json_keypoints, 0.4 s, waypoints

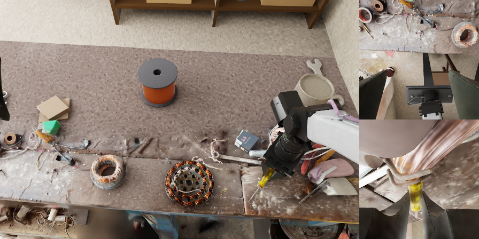R 276 -246 28, 5 -3 -100, -66 -75 -1, 16. L 275 355 319, 46 0 -89, -2 -100 -1, 87. Camera 1 -10 715, 55 1 -84, 1 -100 0
{"right": {"points": [269.6, -242.0, 147.6, 287.5, -232.4, 28.0, 264.1, -259.2, 27.6]}, "left": {"points": [219.0, 354.6, 425.2, 273.6, 301.4, 318.2, 275.8, 408.4, 319.7]}}

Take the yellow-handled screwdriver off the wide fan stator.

{"right": {"points": [261.5, -240.6, 137.1, 269.9, -237.1, 17.0, 256.6, -252.1, 17.3]}, "left": {"points": [220.5, 353.2, 422.4, 275.9, 318.3, 316.3, 278.3, 385.5, 316.8]}}
